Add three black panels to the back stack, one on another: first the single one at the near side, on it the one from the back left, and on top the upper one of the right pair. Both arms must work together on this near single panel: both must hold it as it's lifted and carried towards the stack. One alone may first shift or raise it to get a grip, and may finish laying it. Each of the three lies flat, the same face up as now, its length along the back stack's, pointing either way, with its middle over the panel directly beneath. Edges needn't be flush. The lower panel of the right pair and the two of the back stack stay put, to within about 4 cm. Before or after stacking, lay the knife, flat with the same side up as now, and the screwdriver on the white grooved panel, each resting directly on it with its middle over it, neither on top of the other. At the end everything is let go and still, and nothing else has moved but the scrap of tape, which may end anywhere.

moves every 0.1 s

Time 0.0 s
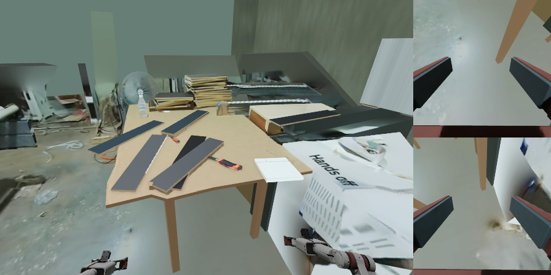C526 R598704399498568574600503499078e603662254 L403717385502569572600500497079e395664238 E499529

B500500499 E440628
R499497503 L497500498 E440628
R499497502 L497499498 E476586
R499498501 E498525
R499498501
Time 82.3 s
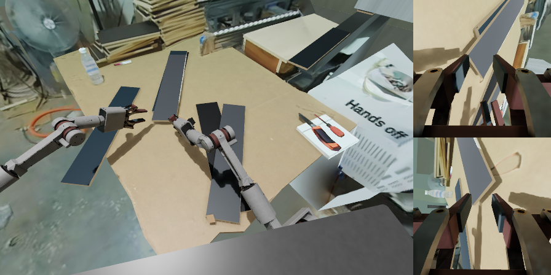C551 R463655395456550574550583474031e554646274 L430654406548555568532417545036e349616274 E488552

R514503485509493491500e501506467
R517503485510494490500e502505465
R519503484510494489500e502504464
R522502485510494488500e502502463
R526503486510495487500e502501462
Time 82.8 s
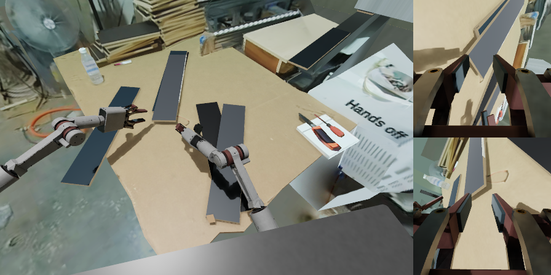C551 R472656387456545578569572498031e555649256 L430654406548555568532417545036e349616274 E488552

R529503486510496486500e502499462
R531504486510497485500e502498462
R533504487510497485500e502496462
R534503487509498485500e502495463
R536504487508498484500e502494465
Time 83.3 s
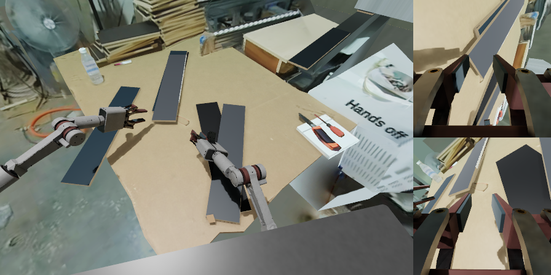C551 R489657381464541584587547515031e556647237 L430654406548555568532417545036e349616274 E488552

R536503487508498483500e502493467
R535503488507499484500e502492469
R533503488507499485500e502491471
R532502489506499485500e501491473
R530503489504500486500e501491477
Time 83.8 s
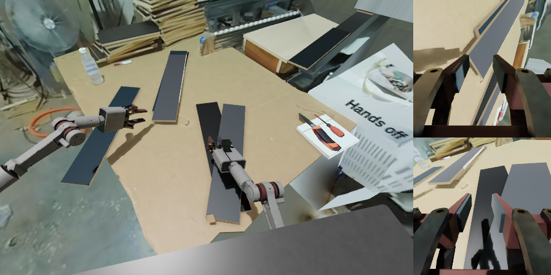C551 R507658375473539588596517522031e556643222 L430654406548555568532417545036e349616274 E488552

R526501490504500488500e501492480
R523501491503499489500e501493483
R519501493502500491500e500494487
R513501495501500494500e500495491
R507501497501500497500e500497495
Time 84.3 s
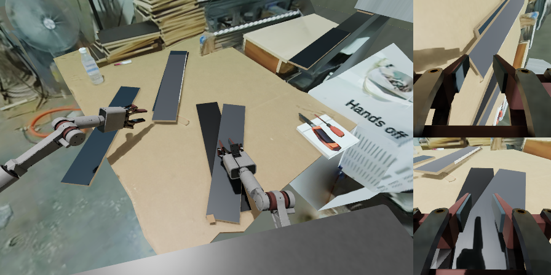C551 R517658371479539590597500523031e557640215 L430654406548555568532417545036e349616274 E488552

R503500499e500499498
hold
hold
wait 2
R500506500
R501512500
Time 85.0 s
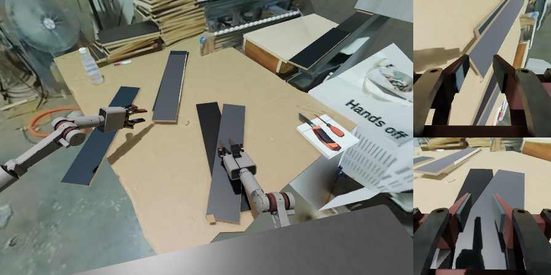C551 R517659371479538590597499523031e557640215 L430654406548555568532417545036e349616274 E488552

R501515499e517508504
R501515499e520509505
R500513499
R500513500
R500510500
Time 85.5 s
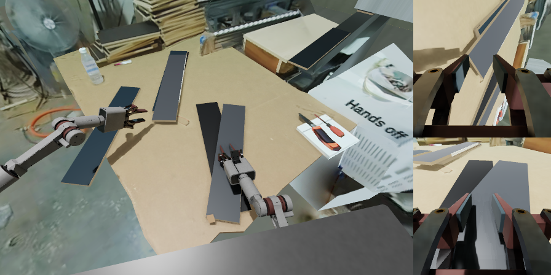C551 R518667371479539590597500522031e563643215 L430654406548555568532417545036e349616274 E488552

R501510500e514506505
R500512500e516507506
R500508499
R500503497
R499502491
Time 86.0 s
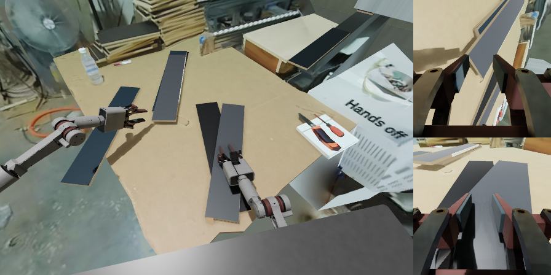C551 R517668371479537591597500523031e567644216 L430654406548555568532417545036e349616274 E488552

R498502487e508498492
R498503485e510498491
R498503485
R498503484
R499503487
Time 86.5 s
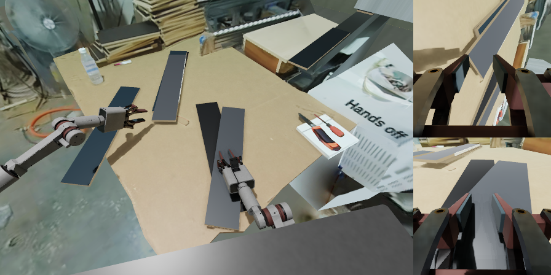C551 R516668364479536591598500522031e569642210 L430654406548555568532417545036e349616274 E488552

R499503487e507497493
R498503486e508497492
R498503485
R498503484
R498503484
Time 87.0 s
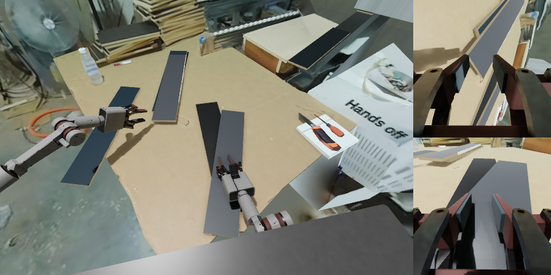C551 R515668357479536591598500522031e570639205 L430654406548555568532417545036e349616274 E488552

R498503484
R498503485e506495490
R498503484e508496492
R498503484
R498504484
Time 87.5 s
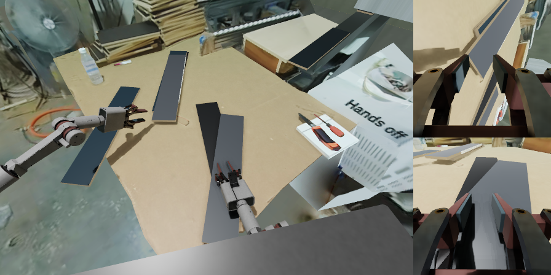C551 R514668350479536591597500522031e572635199 L430654406548555568532417545036e349616274 E488552

R498503485
R498502485
R498503484e504493490
R499503487e507497494
R499502488
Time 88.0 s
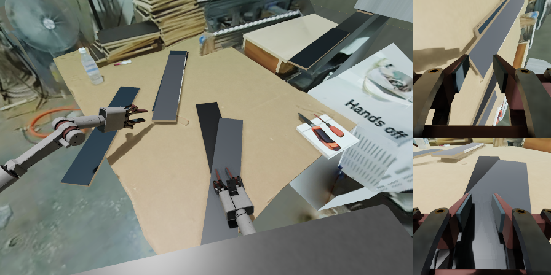C551 R512668343479537591597500523031e572631193 L430654406548555568532417545036e349616274 E488552

R499503487
R499503491
R499502495
R500502496e509504502
R500497497e513507505
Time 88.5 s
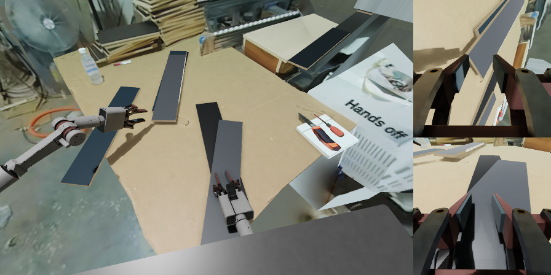C551 R512668340479537590597500523031e572629191 L430654406548555568532417545036e349616274 E488552

R500491498
R501488497499500500506
R501486497500500500506
R500486497500500500505
R500486496e510504502
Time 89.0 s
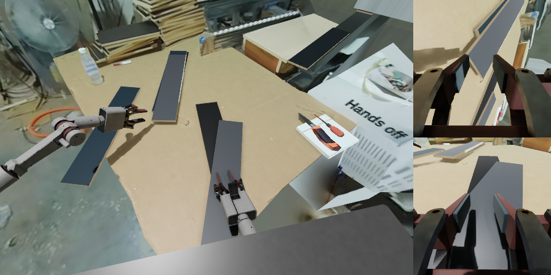C551 R513663338480540590598500522035e575630191 L430654406548555568532417545036e349616274 E488552

R500485496e512504503
R500485497
R500491498
R500497499
hold
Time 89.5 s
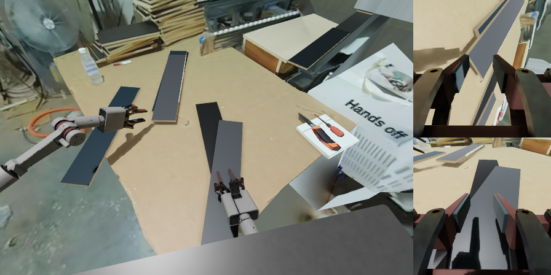C551 R513659337480539590598500522035e578631191 L430654406548555568532417545036e349616274 E488552

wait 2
R492498498501498503500e503501501
R469494492501494510500e507504504
R442489482501489520500e510507507
R423481471500486528500e514509510
R417477458498484533500e517511512
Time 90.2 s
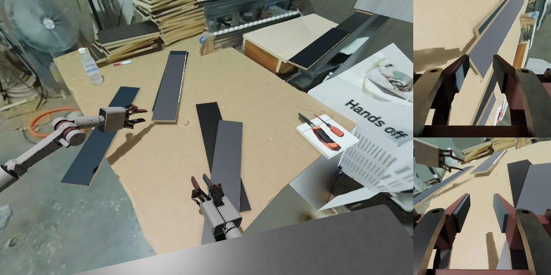C551 R486652327453526584587532538035e583634194 L430654406548555568532417545036e349616274 E488552

R420472448496482537500e520512514
R433473443492482537500e522512515
R449476443489484535500e521511516
R464480448488487531500e519510515
R477485458489489525500e516507513
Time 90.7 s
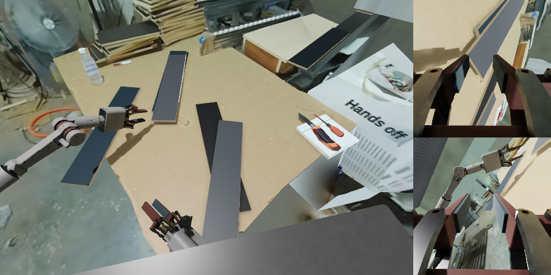C551 R456638299424496565535582546035e593639201 L430654406548555568532417545036e349616274 E488552

R488491470491492519500e513506511
R495495483495496511500e508503506
R499500493498498503500e503501502
hold
hold
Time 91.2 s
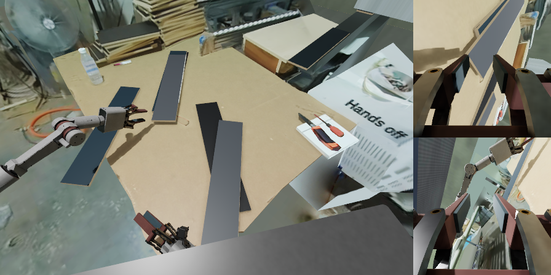C551 R454636293421490561521589542035e597640203 L430654406548555568532417545036e349616274 E488552

hold
hold
R502501497499500501500e502498497
R509505488497500504500e509493491
R521510477494500507500e520487485
R533516468490501509500e531481480
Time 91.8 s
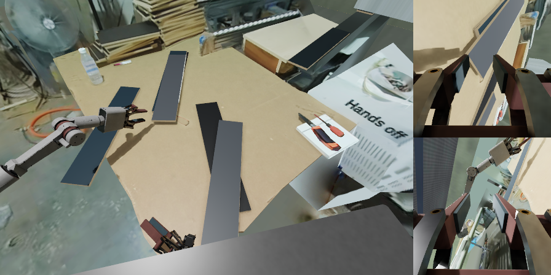C551 R460638287423486562513592537035e602637199 L430654406548555568532417545036e349616274 E488552

R545520464488503509500e538475477
R557524463487506509500e542469475
R569525464486509509500e543464476
R576526466486511507500e544461478
R580525468487513504500e541460482
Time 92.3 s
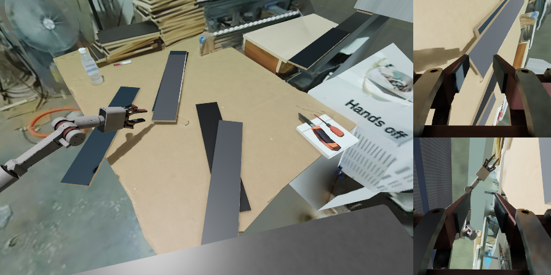C551 R495648270437489577500599514035e623621187 L430654406548555568532417545036e349616274 E488552

R578523472489513502500e537462486
R570519476491511500500e531466490
R555514481493509499500e523473494
R533508487496505499500e513484497
R511503494e505494499
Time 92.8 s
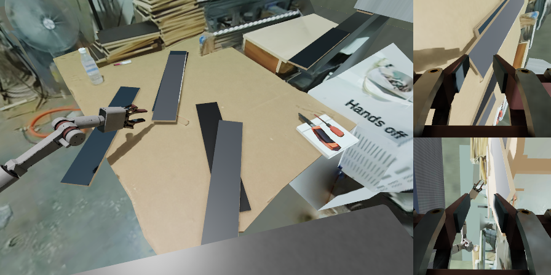C551 R522656260451499587501600501035e635607183 L430654406548555568532417545036e349616274 E488552

R502500499
hold
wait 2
L498499502501499499500e501502498
L494497505503497497500e502508493
L488494508506493493500e505516485
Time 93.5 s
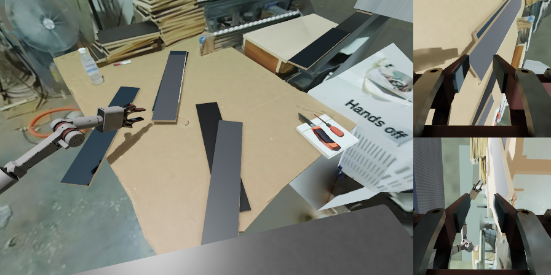C551 R523656260451499587501600501035e636607183 L427653408547551572528414543036e350619271 E488552

L480491509508490490500e507524475
L470491507510488488500e510530467
L459490503512485487500e512534458
L449492494514484487500e515535450
L440494482515485488500e517534442
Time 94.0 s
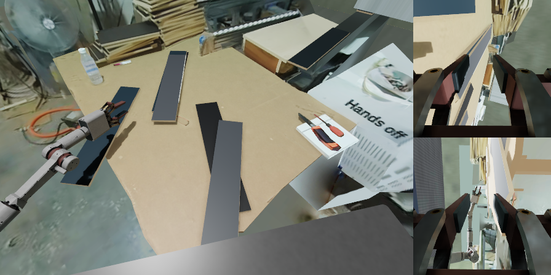C551 R523656260451499587501600501035e636607183 L407646409535522591497403524036e355634250 E488552

L434499468515485489500e519531435
L431501454514486492500e520526429
L436506439513489496500e521520425
L442507429512491498500e523513423
L454514421509495502500e525507423
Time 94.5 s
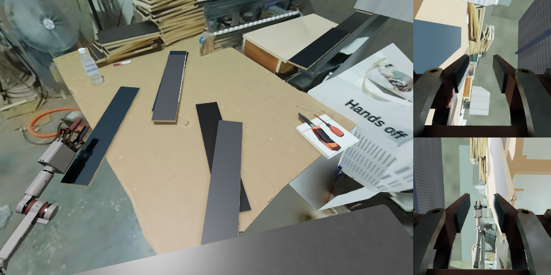C551 R523656260451499587501600501035e636607183 L374645381517493598485401496036e365645214 E488552

L466517416506498505500e524499425
L478519416502501506500e522492429
L488521419499503507500e521488435
L495521425497504507500e519485443
L501521434495505506500e516483452
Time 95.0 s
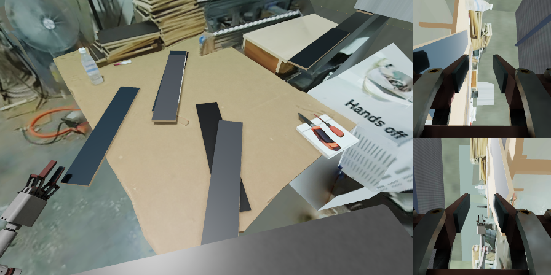C551 R523656260451499587501600501035e636607183 L366654340523493597496400494036e375641181 E488552

L504518446495505505500e513484462
L504514459496504504500e510488473
L502509476497503502500e506492485
L500504491e502497494
hold
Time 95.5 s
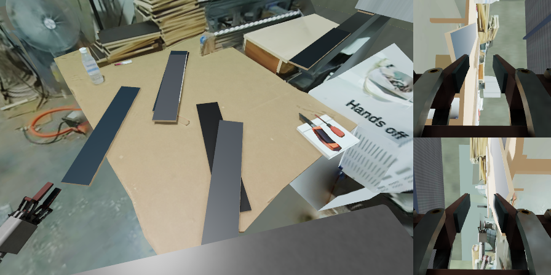C551 R523656260451499587501600501035e636607183 L368659325529500596500400500036e379637170 E488552

hold
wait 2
L500506502
L501511503
L502513503
L502513503
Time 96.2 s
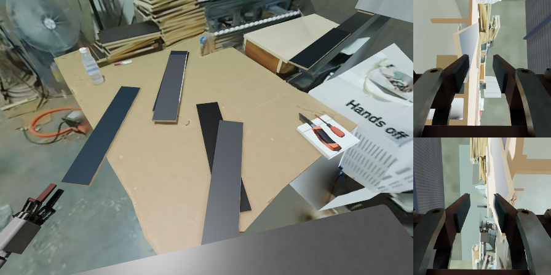C551 R523656260451499587501600501035e636607183 L368664326529500596500400500036e380638172 E488552

L501508502
L501508503
L502512503
L502513503
L502513503
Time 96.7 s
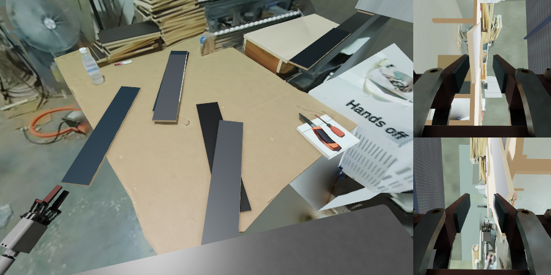C551 R523656260451499587501600501035e636607183 L369669327529500596500400500036e381640174 E488552

L501508503
L501507504
L501509505
L502507508
L503504510
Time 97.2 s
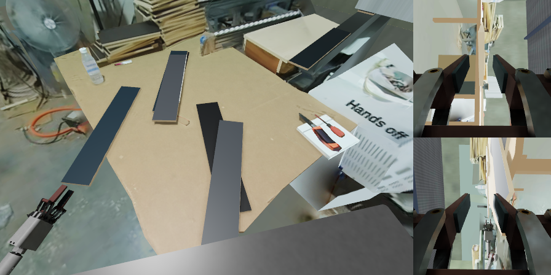C551 R523656260451499587501600501035e636607183 L370674330529500596500400500036e382643178 E488552

L504501512
L504500514
L504499514
L504499514
L504499514
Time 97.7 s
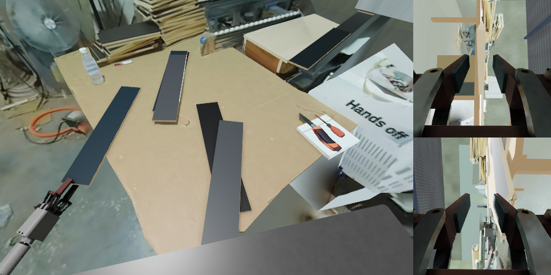C551 R523656260451499587501600501035e636607183 L372674337529499596500400499036e382645183 E488552

L504499514
L505499514
L505499514
L503499509
L502499508
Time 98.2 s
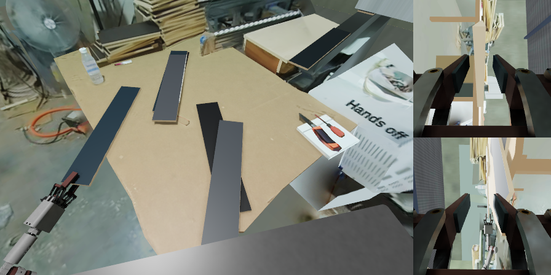C551 R523656260451499587501600501035e636607183 L374673343529499596500400499036e382646188 E488552

L502500509
L502500506500500500464
L501500502500500500464
L500499500500500500477
L500499500500500500491
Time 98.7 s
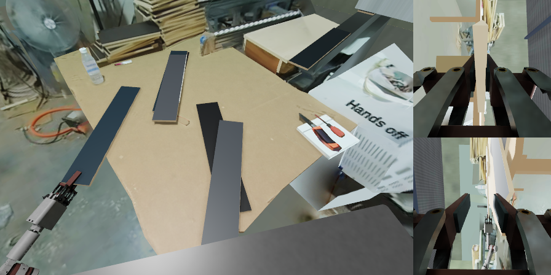C551 R523656260451499587501600501035e636607183 L374674345529500596500400499010e382647190 E488552

L501500500500500500491
L500500500500500500491
L500493500
L500487500501500500491
L501485500
L500489500
L500488500502500501491
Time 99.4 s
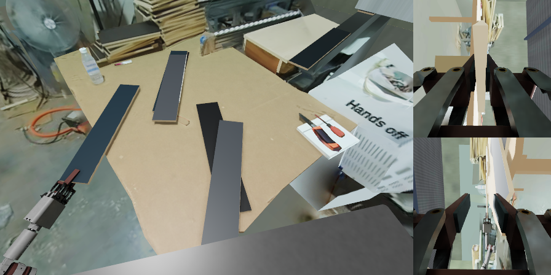C551 R523656260451499587501600501035e636607183 L375670345529499596499400500010e381646188 E488552

L500486500
L500484500
L500484500
L501484500
L501485500
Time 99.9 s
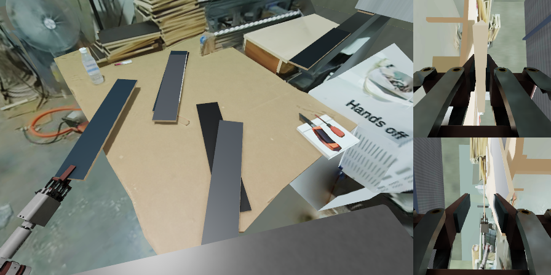C551 R523656260451499587501600501035e636607183 L374663345528498596499400499010e379645186 E488552

L501485500
L500485500
L501484499501500500491
L501484500
L500485500e486493495
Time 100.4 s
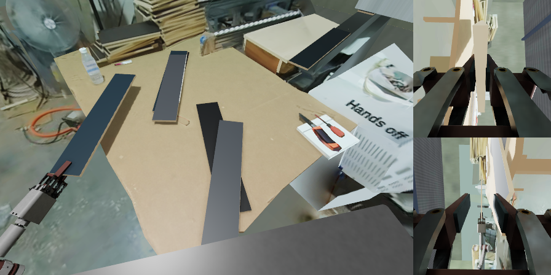C551 R523656260451499587501600501035e636607183 L374655345528498596499400498010e376643184 E488552

L500485500e484492495
L502491499
L501497500
hold
hold
